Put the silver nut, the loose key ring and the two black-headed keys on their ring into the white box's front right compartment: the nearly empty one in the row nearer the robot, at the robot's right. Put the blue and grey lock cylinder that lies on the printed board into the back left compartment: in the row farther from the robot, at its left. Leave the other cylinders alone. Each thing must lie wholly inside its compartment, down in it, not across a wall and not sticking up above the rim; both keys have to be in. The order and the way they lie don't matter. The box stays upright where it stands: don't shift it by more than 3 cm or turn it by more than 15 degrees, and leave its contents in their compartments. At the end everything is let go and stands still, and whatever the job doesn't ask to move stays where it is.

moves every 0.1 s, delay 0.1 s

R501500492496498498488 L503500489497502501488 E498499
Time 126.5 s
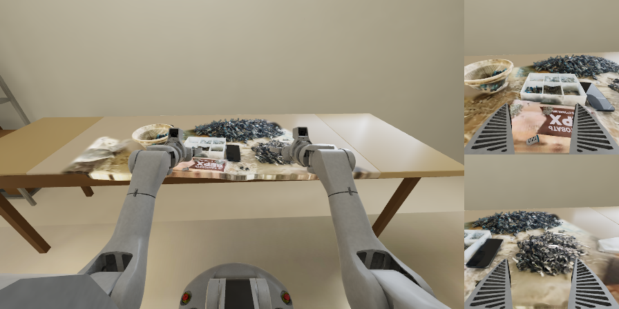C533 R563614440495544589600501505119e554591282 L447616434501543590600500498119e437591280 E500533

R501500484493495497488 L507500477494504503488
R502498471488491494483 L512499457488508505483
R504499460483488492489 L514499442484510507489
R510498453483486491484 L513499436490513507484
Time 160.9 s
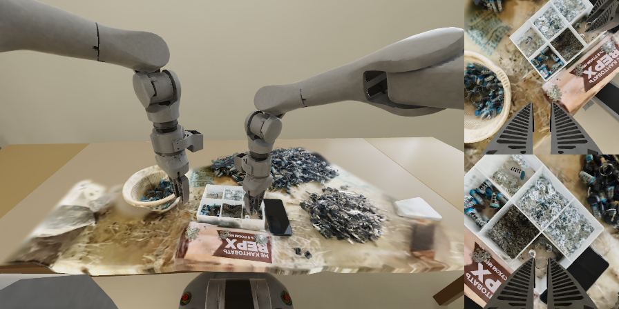C533 R522642367497600499575502566023e577523324 L460610355503600501570498429032e418484308 E500533

R501507500500501500512
R502504500500500500507
R502503500
R502503500e497498501
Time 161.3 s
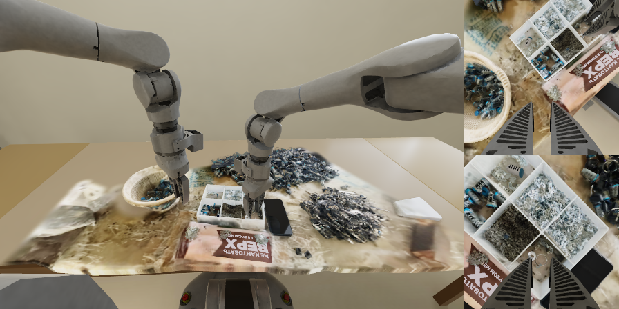C533 R522643367497600499576503565034e577524324 L460610355503600501570498429032e418484308 E500533

R502503500
R499499501
hold
hold
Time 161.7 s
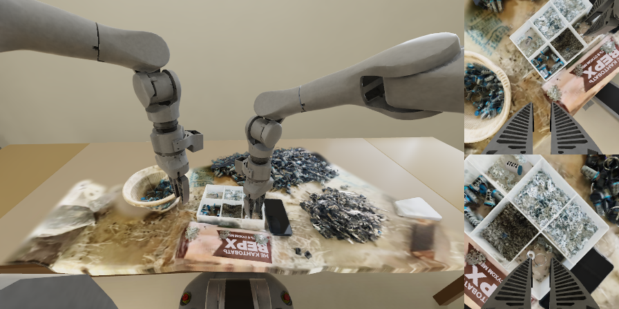C533 R522644367497600499576503565034e577524324 L460610355503600501570498429032e418484308 E500533

hold
hold
hold
hold
R500489500
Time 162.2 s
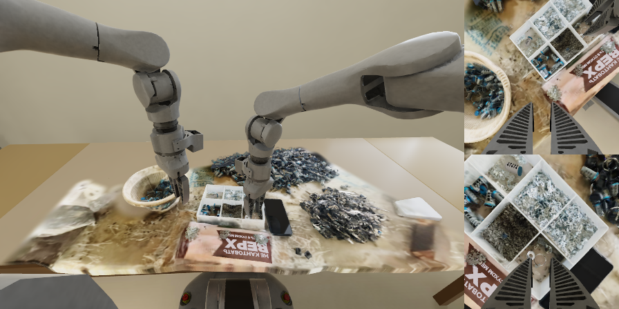C533 R522644367497600499576503565034e577523324 L460610355503600501570498429032e418484308 E500533

R500477500
R507470497500497499500
R512468492500493499500
R525479478500483500500
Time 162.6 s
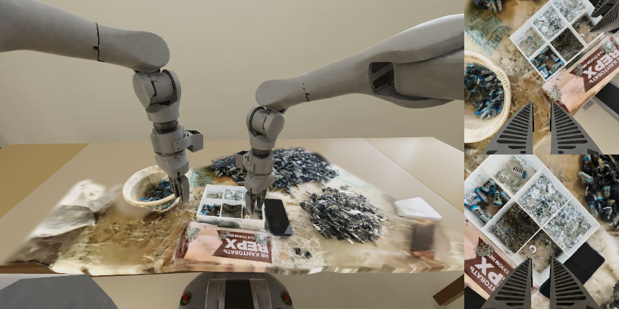C533 R524636365498600498574503568034e580518323 L460610355503600501570498429032e418484308 E500533

R538491467501475500500
R545499455500473500500e553486479
R546501453499472501500e553485473
R543509458500474501500
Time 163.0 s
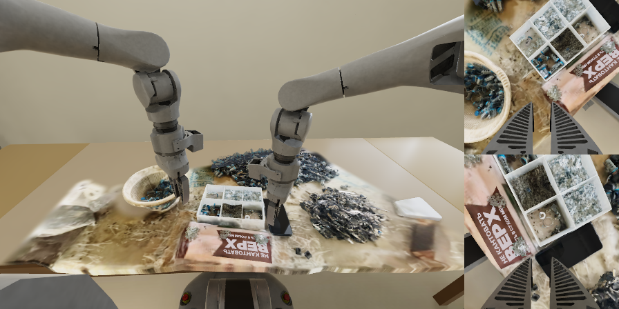C533 R538634351499600498545502589034e597513317 L460610355503600501570498429032e418484308 E500533

R540517460500477501500
R529518468500484501500
R517514479500490501500
R508507492500495501500e507497493
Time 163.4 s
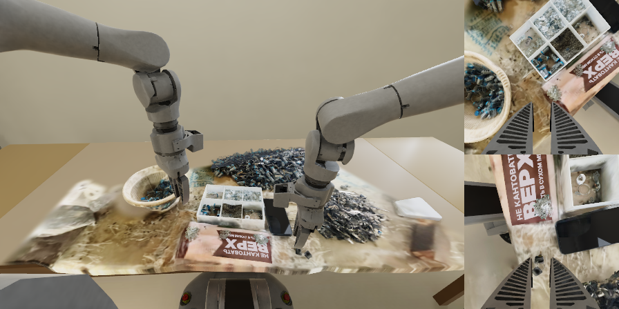C533 R553640336499600497517503599034e612513307 L460610355503600501570498429032e418484308 E500533

R502501499e501495499
R499498506
R500500504
R501500503
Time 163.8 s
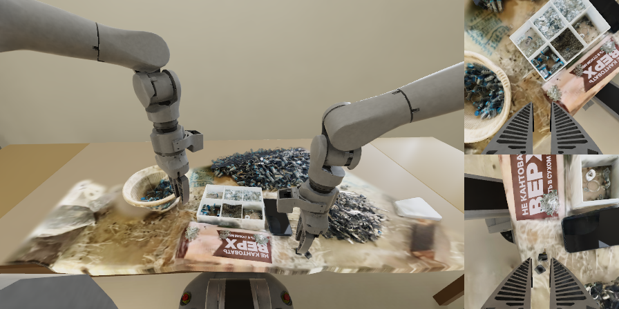C533 R553641334498600497514503599034e614512305 L460610355503600501570498429032e418484308 E500533

R501500503
R501500502
R501500502
hold
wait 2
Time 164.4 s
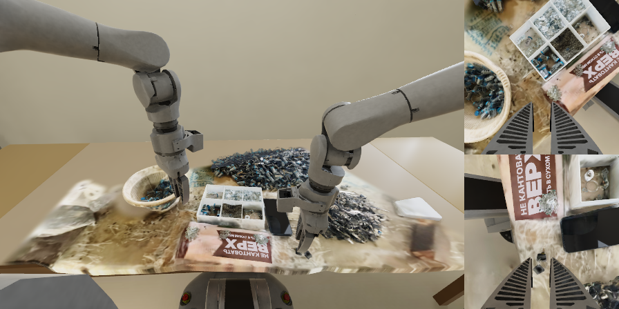C533 R554641334499600497514503599034e614512305 L460610355503600501570498429032e418484308 E500533

hold
R500509500
R500517500
R499519497
R499516497
R499512498
